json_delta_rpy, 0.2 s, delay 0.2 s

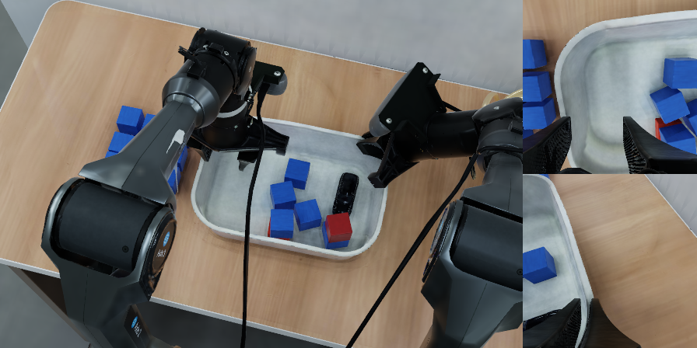R 379 -51 68, 15 66 -73, 94 -33 -11, 10. L 295 132 94, -2 2 -100, 0 -100 -2, 45. Camera -115 -28 959, 41 11 -90, 26 -97 0

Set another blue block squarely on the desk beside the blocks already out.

{"right": {"grip": 0.05}, "left": {"position": {"x": 5.8, "y": -12.7, "z": -2.9}}}
